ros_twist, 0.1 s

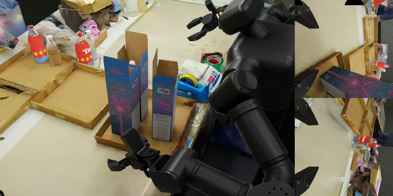R 428 -438 180, 76 32 -56, 44 -89 8, 108. L 334 379 115, 77 -22 -59, -23 -97 5, 108. Camera -105 940 1015, 37 -65 -67, -87 -49 0

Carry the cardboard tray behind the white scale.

right_twist: {linear: {x: -0.020, y: 0.058, z: -0.041}, angular: {x: 0.05, y: 0.15, z: -0.01}}
right_gripper: {position: 0.108}
left_twist: {linear: {x: 0.000, y: 0.000, z: 0.000}, angular: {x: 0.00, y: 0.00, z: 0.00}}
left_gripper: {position: 0.108}
